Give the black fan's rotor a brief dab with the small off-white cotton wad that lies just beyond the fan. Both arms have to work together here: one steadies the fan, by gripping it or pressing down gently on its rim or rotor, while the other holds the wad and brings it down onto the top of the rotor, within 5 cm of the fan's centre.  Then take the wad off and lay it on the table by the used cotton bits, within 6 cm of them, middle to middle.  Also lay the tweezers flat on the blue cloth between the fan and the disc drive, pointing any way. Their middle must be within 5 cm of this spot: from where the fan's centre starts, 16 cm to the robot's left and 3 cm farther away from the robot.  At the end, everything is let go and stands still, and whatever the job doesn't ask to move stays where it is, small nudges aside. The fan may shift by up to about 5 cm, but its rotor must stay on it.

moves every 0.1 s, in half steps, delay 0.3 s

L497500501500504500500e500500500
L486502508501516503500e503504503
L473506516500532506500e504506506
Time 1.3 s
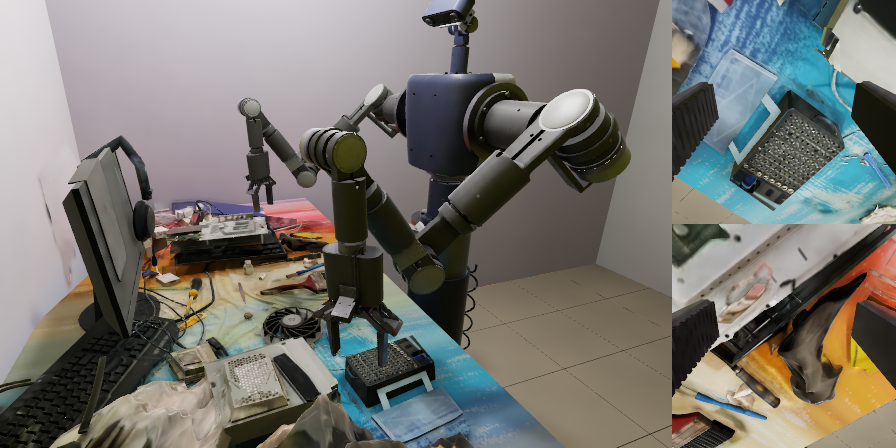C520 R438609583506600500538498592075e473585616 L510610386507600499411506545075e542586423

L461510524499546508500e508510507
L451512535500558511500e510512508
L445514546500568511500e510514508
L442516560500576513500e511516510
L440516572500582513500e513516511
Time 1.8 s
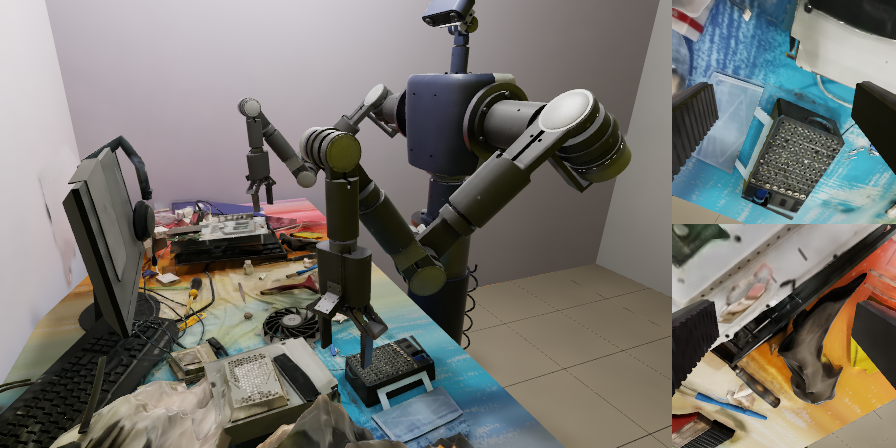C520 R438609583506600500538498592075e473585616 L502611390500600498431501573075e543587423

L443518586501586513500e513516511
L448518596501590513500e513516511
L456518603503588514500e513516511
L466516609503584514500e513516511
L477514609503578514500e512516513
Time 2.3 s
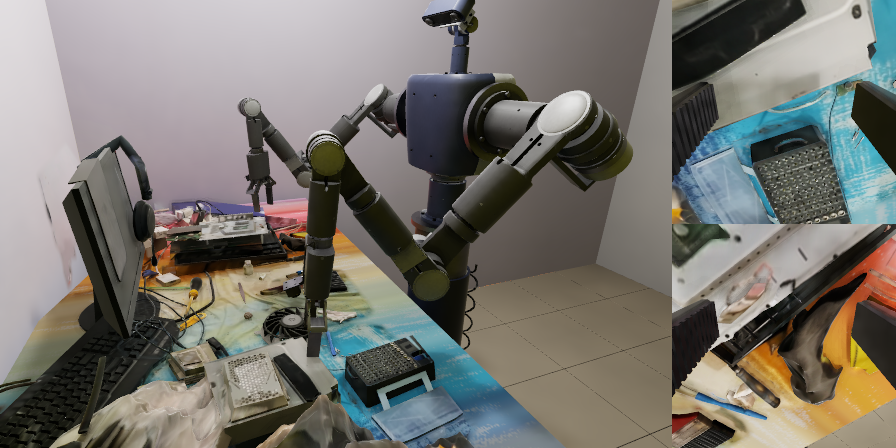C520 R438609583506600500538498592075e473585616 L486615409488599503505497600075e545591425

L485514603504570512500e512514513
L491512595505562510500e509512510
L497508582505550510500e507510509
L501504562504536508500e507508509
L501502537503520503500e504504508
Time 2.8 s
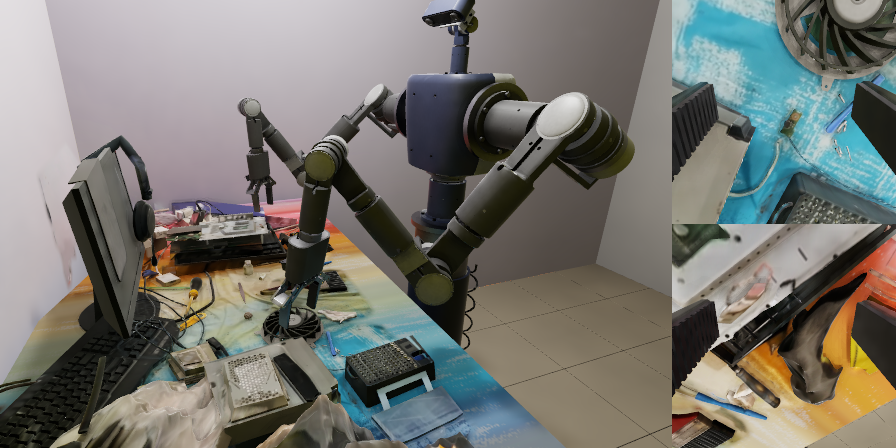C520 R438609583506600500538498592075e473585616 L480619435484597517569499572075e548594426

L500500517502506501500e500502504
L500500506
L500498504
L500498504
L499498504
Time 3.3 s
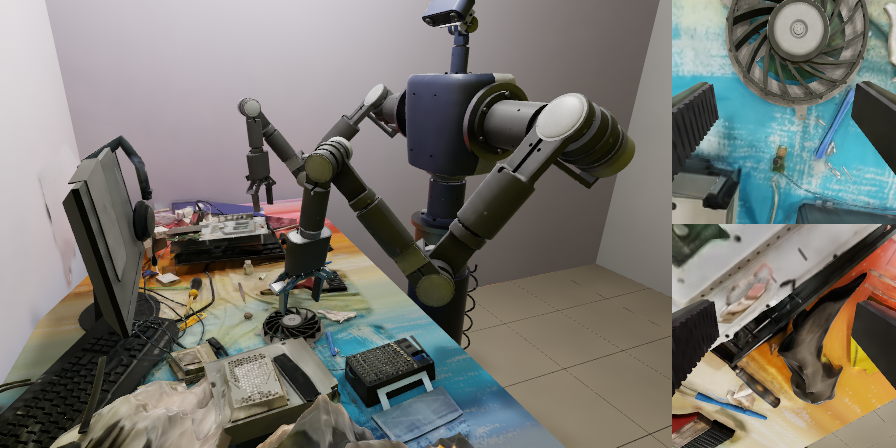C520 R438609583506600500538498592075e473585616 L480619443484596522581500559075e550596427

L499498504
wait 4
L506530500e522518499
L521584501e559546496
L530598500e570552494
L524558498e542530496
L509516499
hold
hold
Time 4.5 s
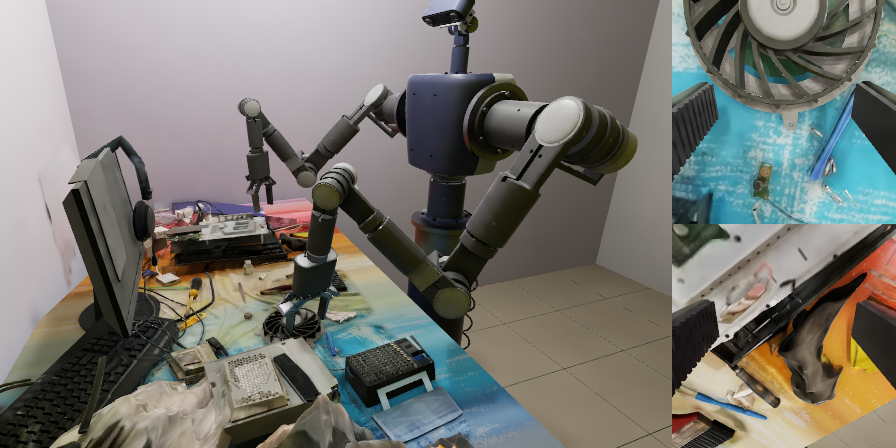C520 R438609583506600500538498592075e473585615 L484634444485596523581499559075e558603427

hold
R495504483e501500492
R485516441494502500500e501498468
R474528384490502498500e502496437
R474540328488502498500e505490406
R484546283487502500500e511482385
R501550253489500502500e517474372
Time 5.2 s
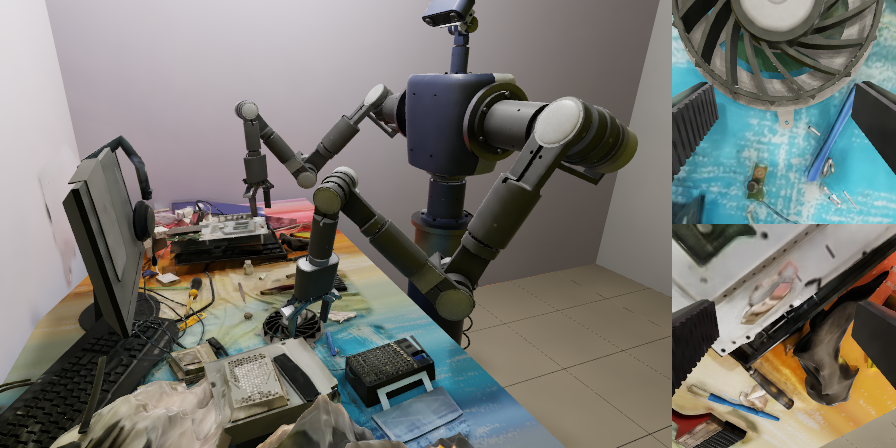C520 R436612575506600497540500592075e474585610 L484634444485596523581499559075e559603427

R523548240490498505500e524464364
R543542245493498508500e532456367
R555538263494498511500e537450375
R561530292495496513500e540450391
R560522332497496514500e538454409
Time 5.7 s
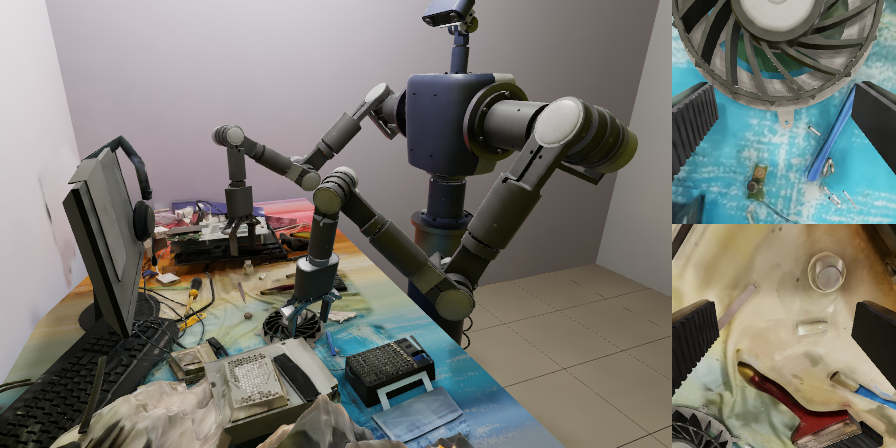C520 R433625517503599487543511590075e477579582 L484634444485596523581499559075e559603427

R549512378498496512500e531462433
R533504429499496508500e521478461
R515502471e510492484
R505500493
hold
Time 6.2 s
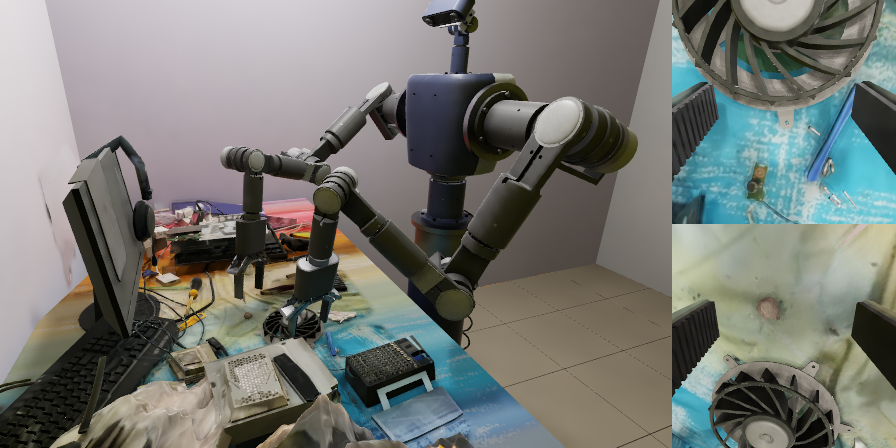C520 R446632474492598483541518589075e486569559 L484634444485596523581499559075e559603427

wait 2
R498514493e497496501
R493542485e491486501
R487548489e489484502
R490524498e493492502
R497504501
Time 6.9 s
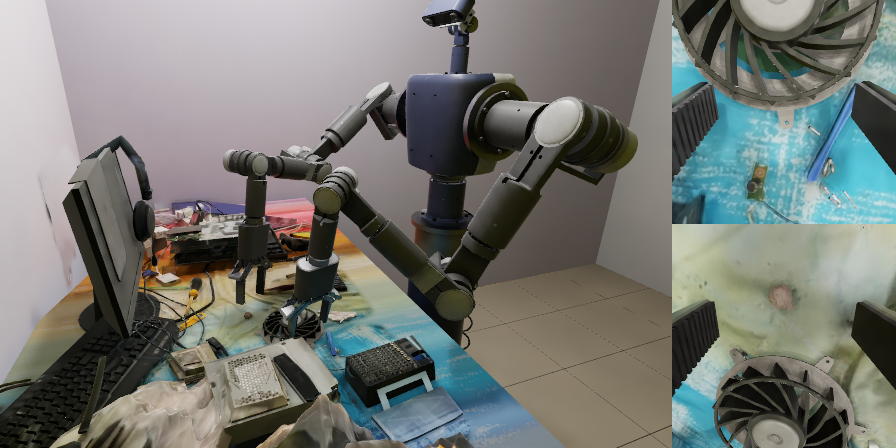C520 R446636470491598483540519590075e486567557 L484634444485596523581499559075e559603427

hold
hold
hold
R500502500500502500461 L501500498500500500460
R500504500500502500461 L499502497500500500460
R500504500500500500469 L498504495500500500460e504500467
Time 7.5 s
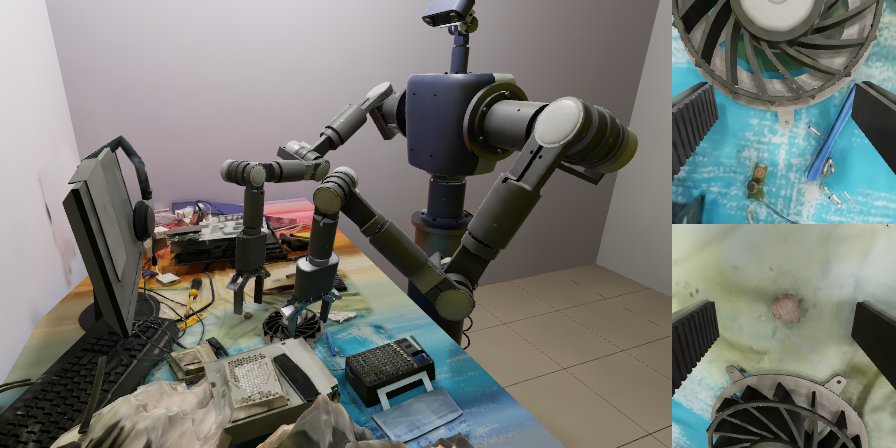C520 R445639470491598484540518590075e485565557 L484634444485596523581499559075e559603426

R500504500500500500488 L500502496500500500480e504498461
R500504500500500500505 L500502489
R500504500e489494507 L498504495
R500504500e488492508 L499504497
R495504502 L499502497e503496469
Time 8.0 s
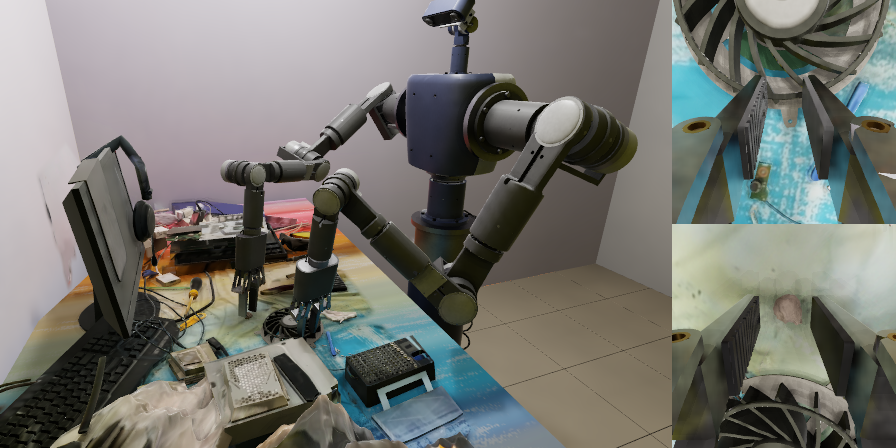C520 R445639469491598483541519589034e485565557 L484634443484596522581500559024e560603422

R496504500 Le502496465
R498504499 L501502492
R500504500
R500506500
R500506500
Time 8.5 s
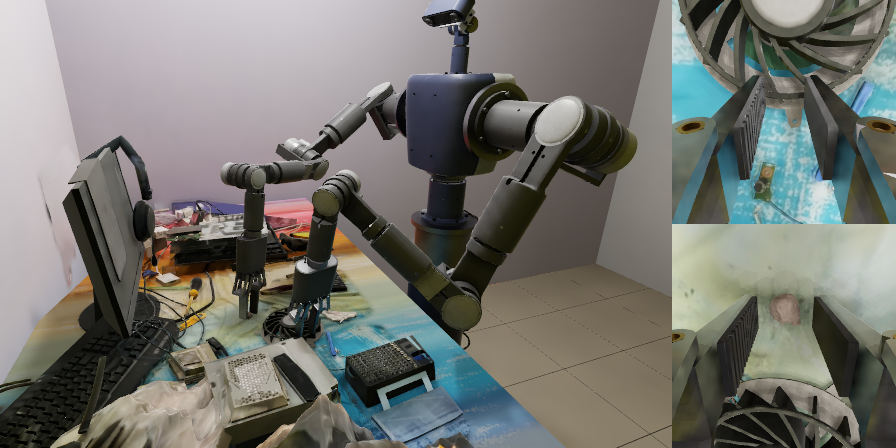C520 R445641469491598484540518590034e484564558 L483635443484596522581500559024e560602418

R500504500e491494507 Le503496475
R501504498e489492507 Le501496473
R495506502 L500500494
R500500500
R500500500 L500500500
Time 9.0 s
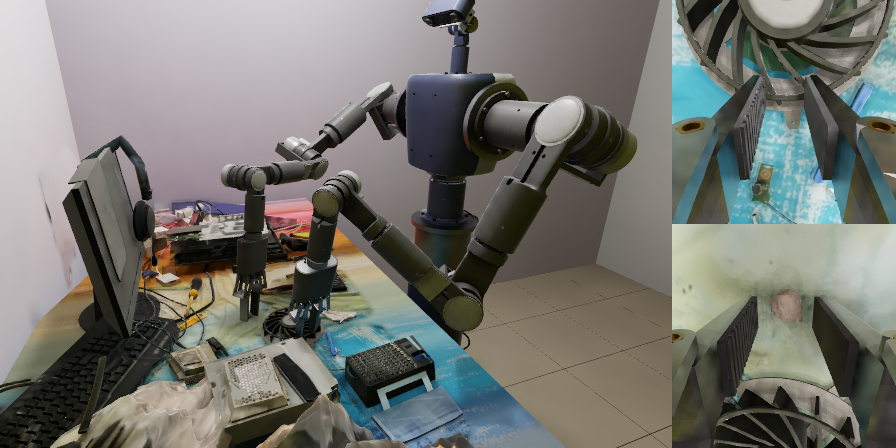C520 R446642469492598483540519590034e484563558 L483635443484596522581499559024e560602416

hold
R500500500
hold
hold
hold
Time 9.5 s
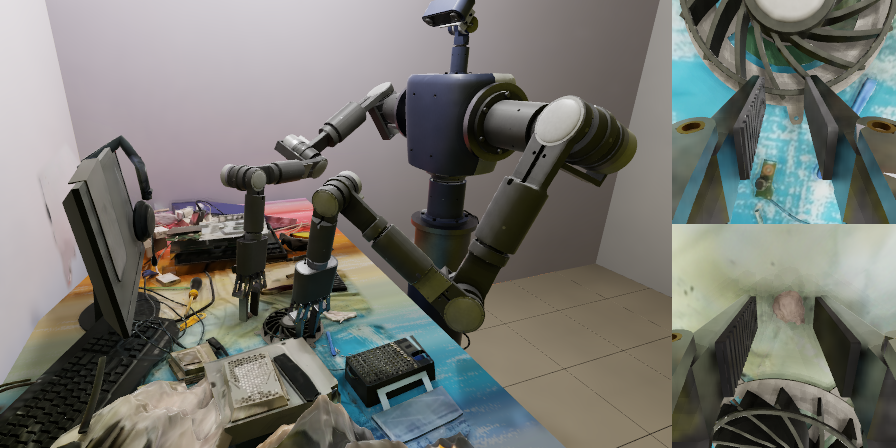C520 R446642469491598483540519589035e483563558 L483635442484596522581500559024e560602415

hold
R499498502500500500495 L500502500
R499496502500500500495 L500504500
R500496500500500500495 L500504500
R503496499500500500493 L500506500
R502498501500500500495 L500506500
R500500500498500499493 L502506501e503498486
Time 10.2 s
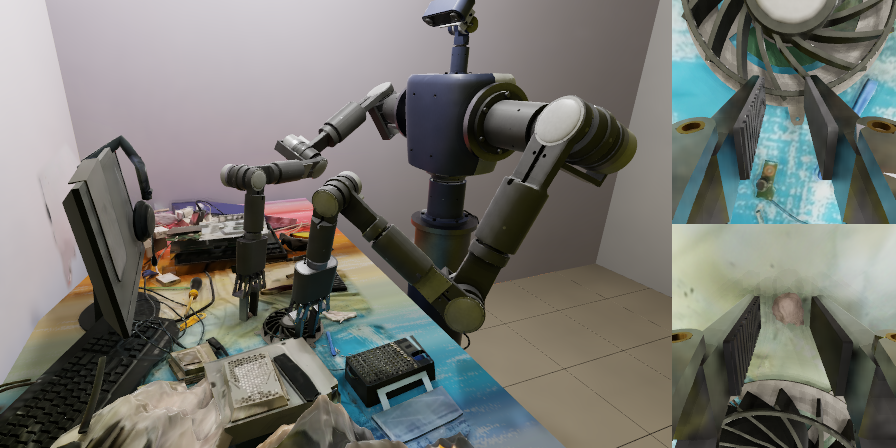C520 R445642469491598483541519589030e483563558 L483635443484596522581500559024e560602414

R500500500498500499493 L502504501e502498484
R500500500500500500495 L500500500
R500500500500500500493 L500500500
R500500500500500500493
R500500500500500500495
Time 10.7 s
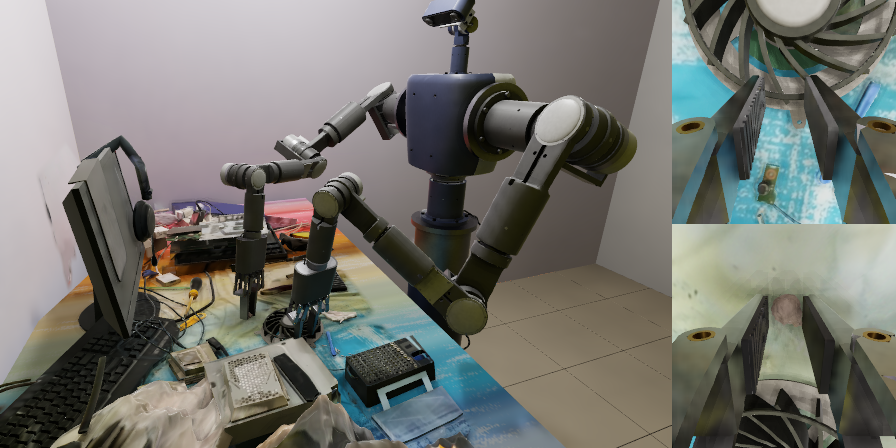C520 R445641469491598483540519589019e483563559 L482635443483596522581500559024e561601412

R500500500500500500495
L500502500
hold
hold
hold
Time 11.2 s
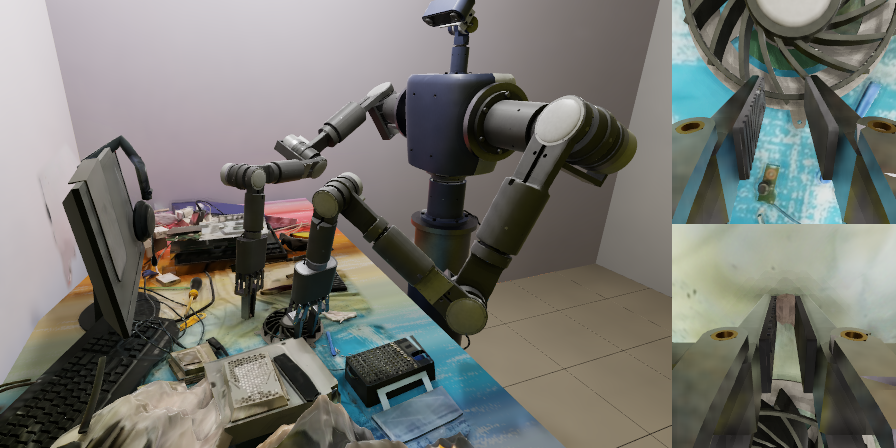C520 R445641469491598483540519589010e483563559 L482635443483596522581500559024e560601412

hold
R503468499
R503438499
R520430486
R541436477
R530464481
R510488491
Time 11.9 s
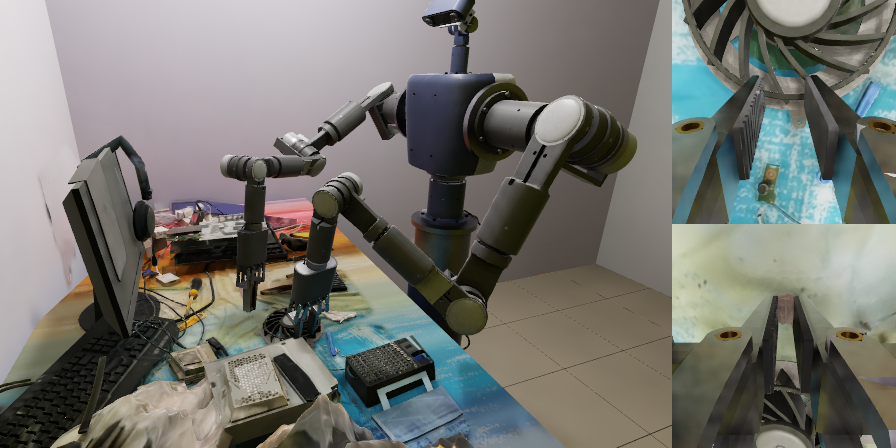C520 R447634469491598484541518589009e482561558 L482635443483596522581500559024e560601412

hold
hold
R514504497500502500500e504508501
R550510486498508499500e513520499
R592518476496512499500e527534495
R617520473495512496500e534540493
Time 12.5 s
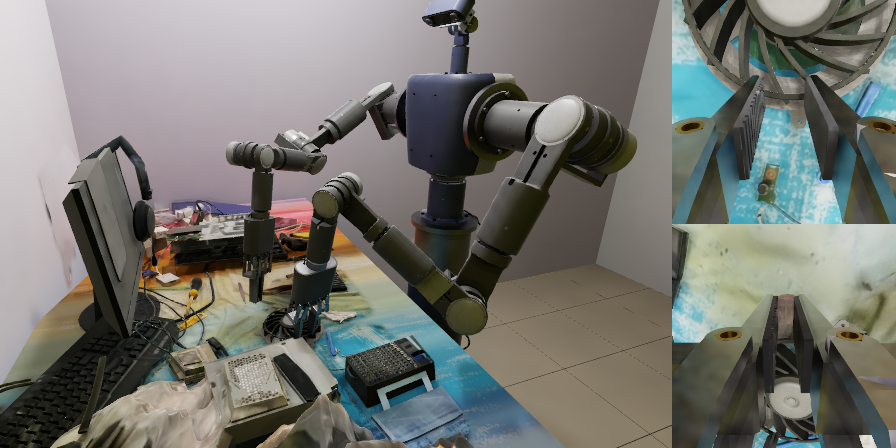C520 R451627466491598483541519589009e483560556 L482635443483596522581500559024e560601412

R615518476495510496500e535536492
R580510485497506497500e525524494
R537504492e512508496
R510502497
hold
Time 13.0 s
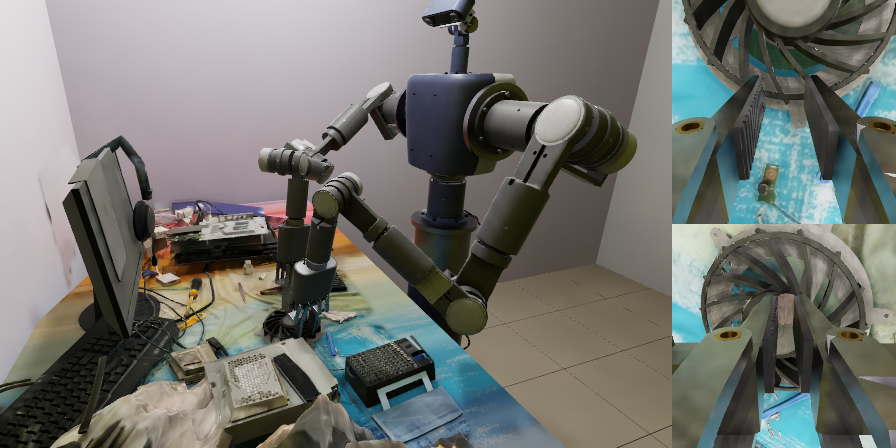C520 R475631461491598481551521583009e489567556 L482635443483596522581500559024e560601412

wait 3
R500504500
R500506500
R500506500
R500504500e489488502
R500504500e486486503
R493502502
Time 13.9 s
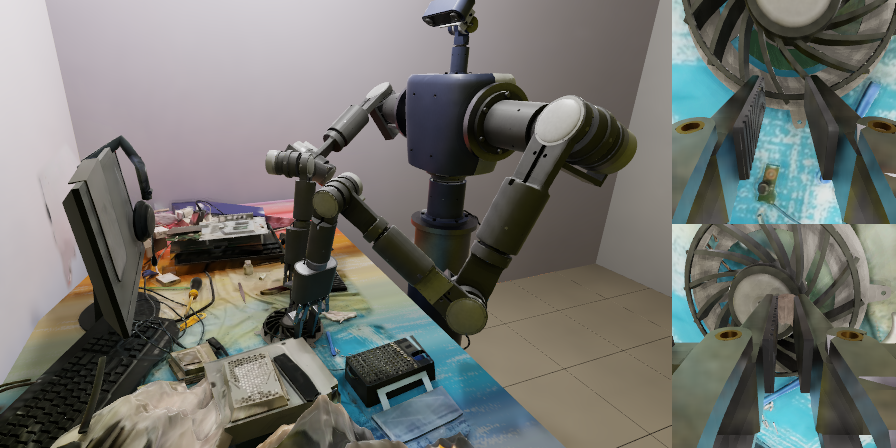C520 R476632461491598481552521583009e490568555 L482635443483596522581500559024e560601412

R497504501
R500504500
R499506502
R499506502
R500504500e490488503
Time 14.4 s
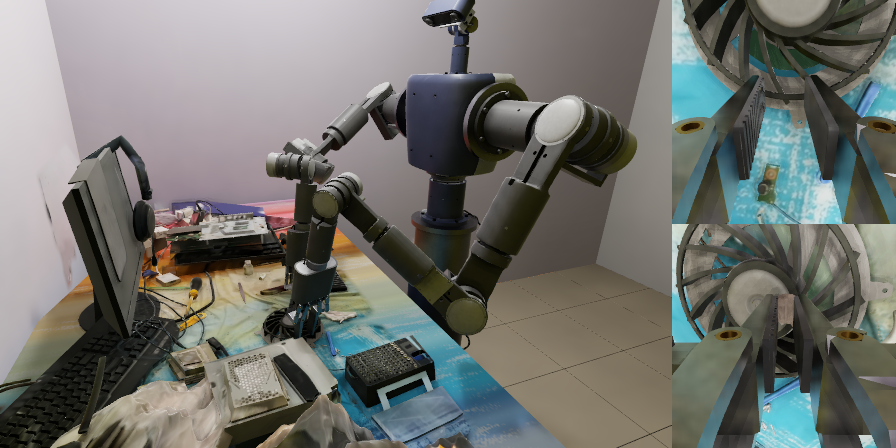C520 R477633460492598481551521583009e488567556 L482635443483596522581500559024e560601412

R500504500e489486502
R493504502
R496504500
R500500500
hold
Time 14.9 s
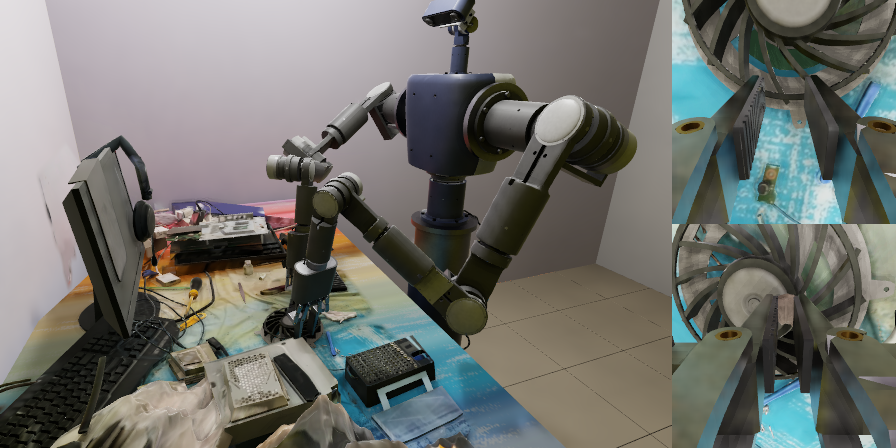C520 R477634460492598481551520583009e487565556 L482635443483596522581500559024e560601412

hold
hold
hold
R500502500
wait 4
R499464504 L500460500
R497428508 L500420500
R495412537502484501500 L484398513
R495414566504468500500 L476396525
R489452547502482501500 L480436518
R488486515e482488515 L489476507e488486493
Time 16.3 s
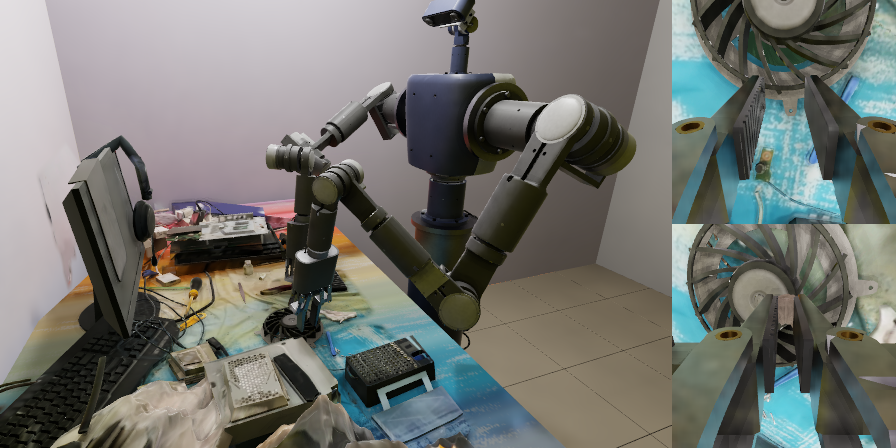C520 R478624464493598482547519586009e484563557 L483624443485597522580499559024e555598413

Re492490504 Le500496487
hold
hold
hold
hold
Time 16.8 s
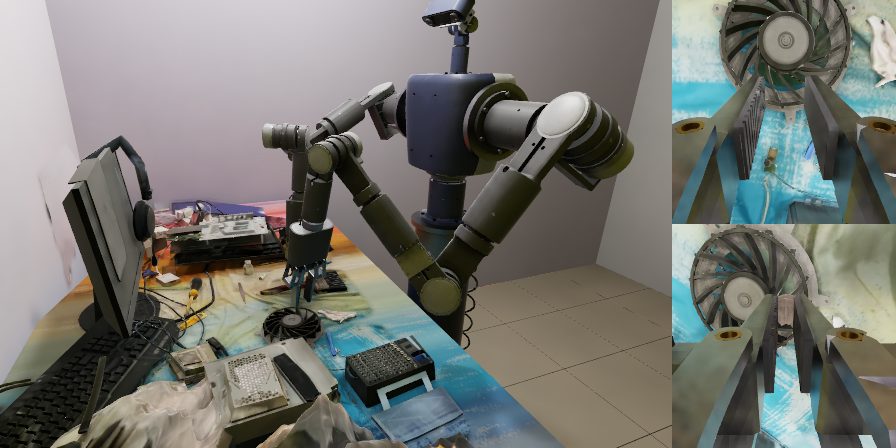C520 R477617470495598482540519590009e478560562 L481616446484596522581500559024e548592414

R499502504500498500500e497498501
R492506516502490501500e491502512
R482514532503482503500e484506526
R474520548505476504500e477510540
R469528567507470505500e470512553
R468532582509464505500e465514566
R467538596511458504500e463514576
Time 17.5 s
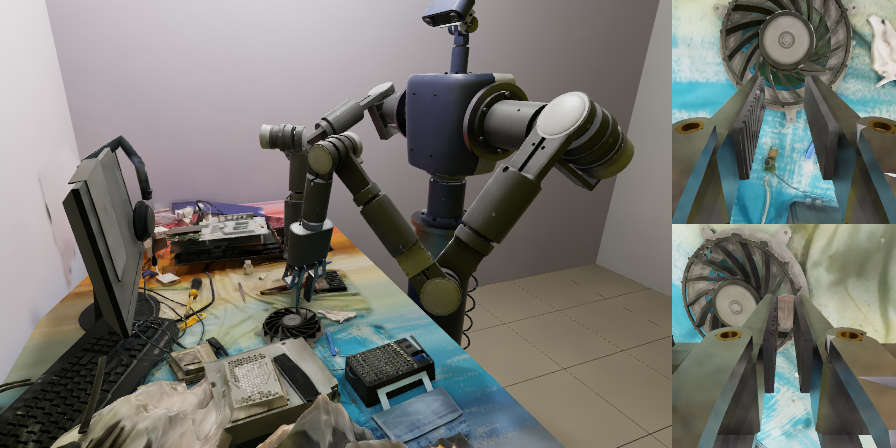C520 R474619474495598483530518594009e476560566 L481616446484596522581500559024e548592414

R470540604511456504500e465512583
R473540614512454502500e466512592
R481540621513452500500e471510596
R487538623511452498500e475508597
R493536623511454498500e480504595
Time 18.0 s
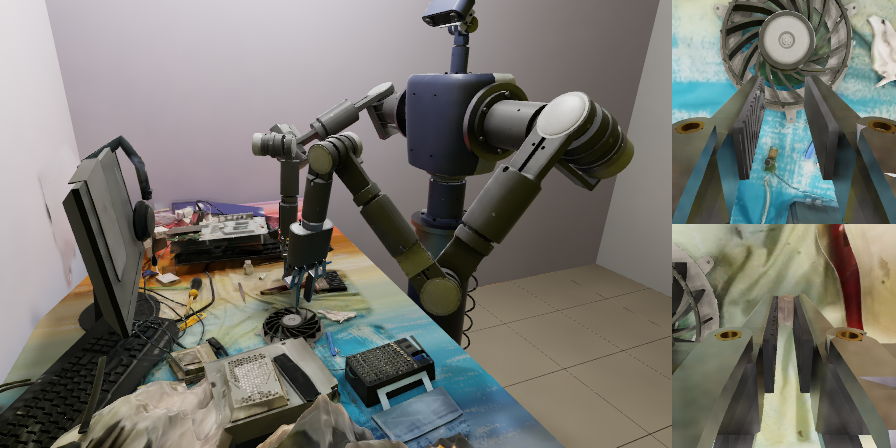C520 R467628499497599490486510599009e467563586 L481616446484596522581500559024e548592414

R499532619512458496500e484502590
R506528611510460495500e489498581
R506522598508466495500e493498572
R508518582508472495500e496498558
R508514560506480496500e497498542
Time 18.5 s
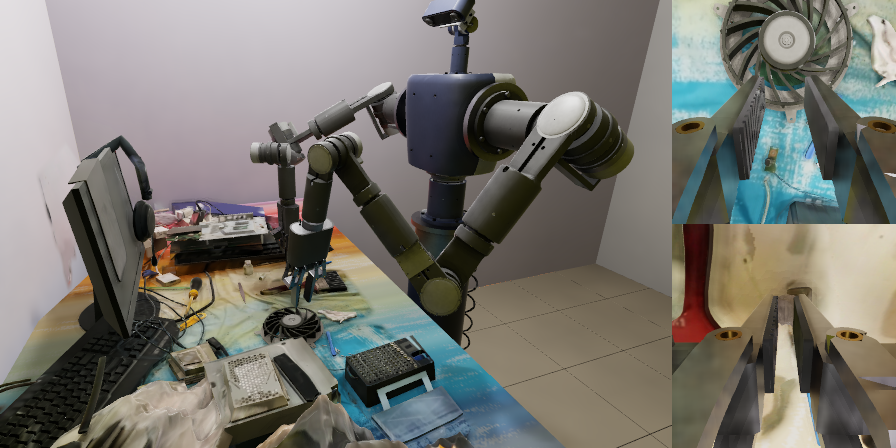C520 R467635526502600498449502586009e462565606 L481616446484596522581500559024e548592414

R506508536503488497500e499498525
R503502516e500498511
hold
hold
hold
